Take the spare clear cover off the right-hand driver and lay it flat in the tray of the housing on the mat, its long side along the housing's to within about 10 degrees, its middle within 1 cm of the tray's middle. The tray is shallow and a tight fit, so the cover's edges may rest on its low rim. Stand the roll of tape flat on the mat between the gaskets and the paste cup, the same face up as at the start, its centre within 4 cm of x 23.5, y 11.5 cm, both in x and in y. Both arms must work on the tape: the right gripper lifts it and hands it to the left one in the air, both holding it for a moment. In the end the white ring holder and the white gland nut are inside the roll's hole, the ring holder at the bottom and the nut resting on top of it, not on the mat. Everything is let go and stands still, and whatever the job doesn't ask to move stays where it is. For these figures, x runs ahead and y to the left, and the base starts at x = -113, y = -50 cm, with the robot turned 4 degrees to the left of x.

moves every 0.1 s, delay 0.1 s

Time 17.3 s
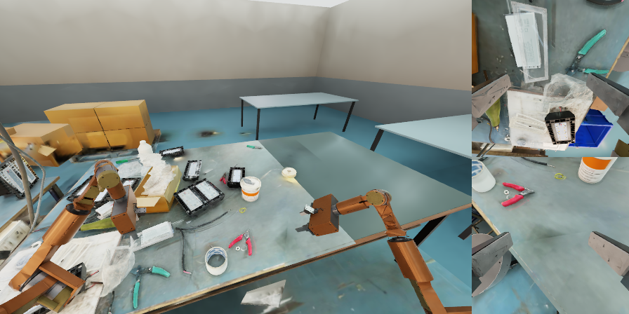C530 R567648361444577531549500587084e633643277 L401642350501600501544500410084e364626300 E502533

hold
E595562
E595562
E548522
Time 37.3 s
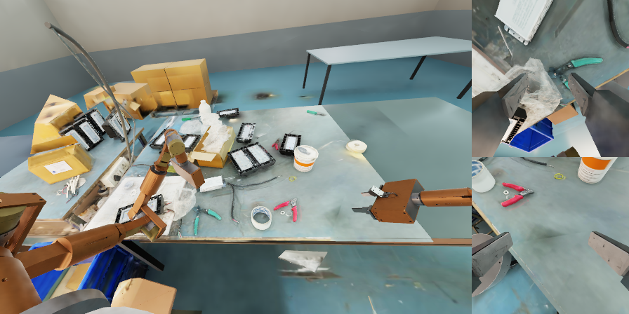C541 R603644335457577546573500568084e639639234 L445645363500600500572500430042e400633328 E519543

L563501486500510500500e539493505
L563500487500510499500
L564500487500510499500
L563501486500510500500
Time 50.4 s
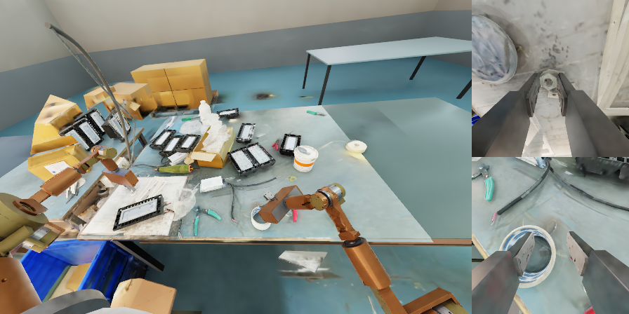C541 R515656346457577547574499568034e588642251 L337671389500600501595500469026e321602306 E519543

hold
hold
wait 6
R503509500500499501500 L500491501
R505519501 L500481501
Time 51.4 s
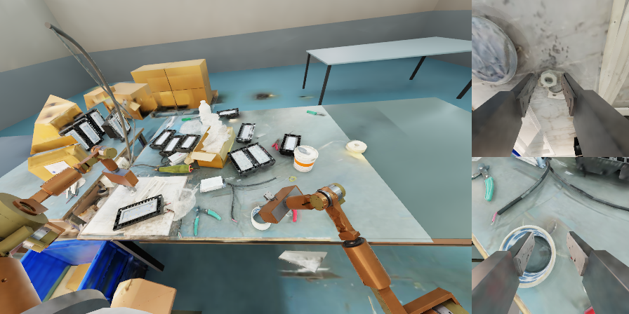C541 R515657346456576547573500568034e588642250 L337670389500600500595500469026e320601306 E519543

R505522500 L500477500
R502520500 L500474500
R501518500 L500477500
R501516500e508501498 L500482501
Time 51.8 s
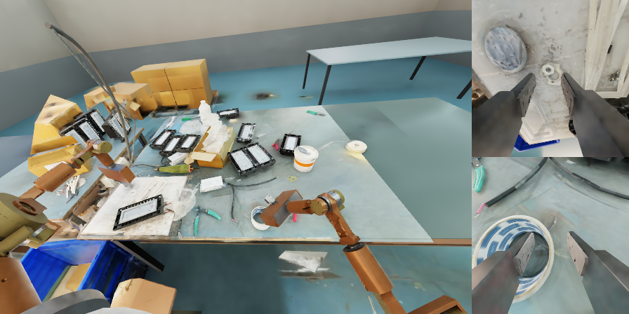C541 R516665347456576547573500568034e590644247 L337660389500600500595500469026e319598307 E519543

R500508500e507500501 L500491501
L500498500
R500500500500500500466
R500500500500500500466
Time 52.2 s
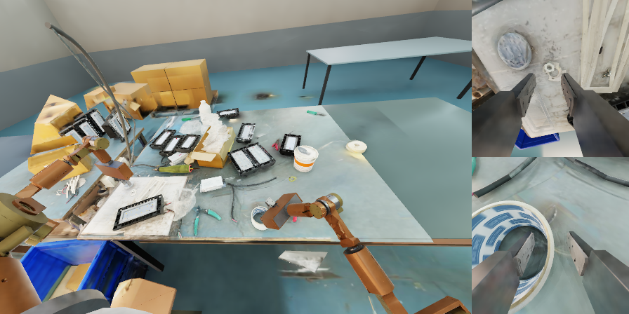C541 R517669346456577547573500568013e592644246 L337657389500600501595500469026e318597308 E519543

R500501500500500500487
R500500500500500500492
R501500500500500500492
R500500500500500500493
R500500500
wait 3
R500488499 L512492496500500500507
R500476500 L523485492500500500507
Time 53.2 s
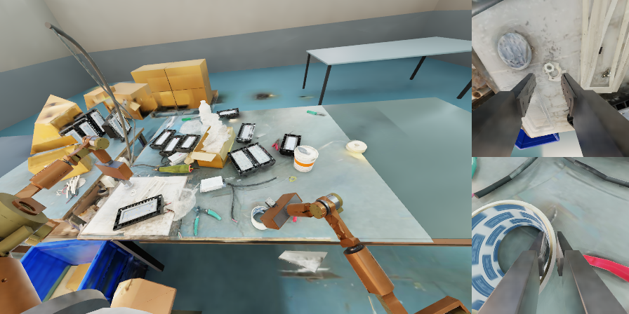C541 R517668345457577546573500568008e592643248 L339656388500600500595500469031e318597308 E519543

R499466501 L536476488
R499460501 L547468484
R491460504 L552467483500502500500
R483462506 L554467483501504499500
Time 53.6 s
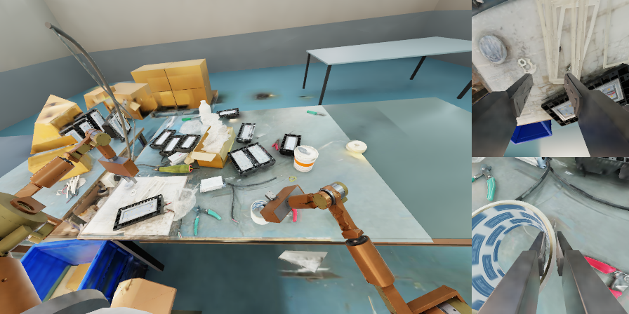C541 R516652346457577546573500568008e588640254 L358644382500600500595499469033e320597311 E519543

R472471510 L557470483502510496500
R463480513 L559474482502515494500
R459485513500500499493 L558481483502522491500
R458488514 L557487485502528488500
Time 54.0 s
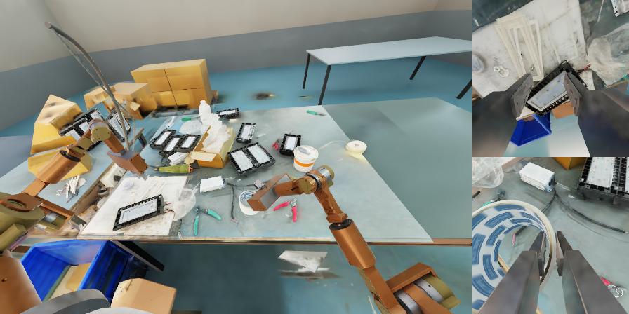C541 R501642351457577547573500568008e579633263 L383632374509600502585493448033e326599318 E519543

R468492511 L554491486502528488500e520516512
R477494507 L551493487503528488500e521517512
R488496503 L551493487503529488500
R497498501 L551493487502529488500
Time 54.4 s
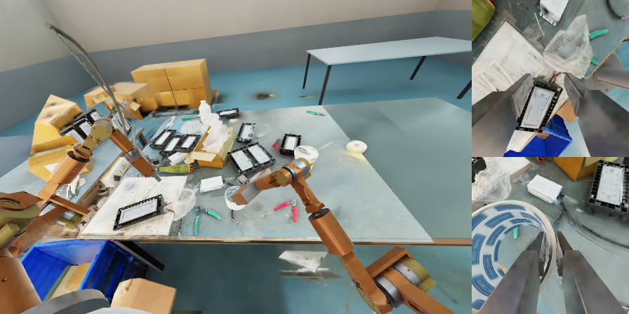C541 R491640355457577546573500568008e571628267 L405629368527596497552483417033e334605324 E519543

L551492487502529488500
L551493487502528488500
L551493487502528487500
L551492486503529487500
